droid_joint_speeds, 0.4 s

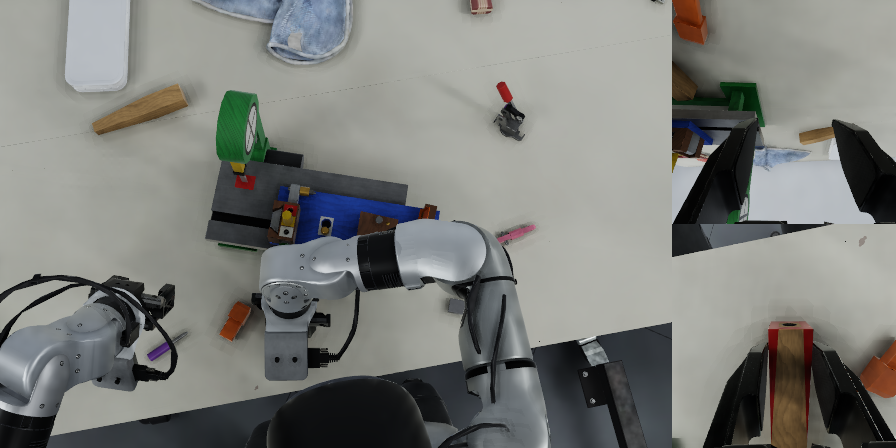R joints -95 -23 89 4 10 1 71, 184 41 20, -26 6 -96, 23 97 0, 26. L joints -50 93 -20 -18 61 -70 -24, 264 199 112, 45 -19 -87, 37 93 -1, 51. Camera 81 8 926, 25 -5 -97, -21 -98 0

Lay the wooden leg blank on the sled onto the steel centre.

[-0.09, -0.07, -0.09, -0.13, 0.09, 0.10, 0.07, 1.00, 0.00, 0.00, 0.00, 0.00, 0.00, 0.00, 0.00, 0.36]
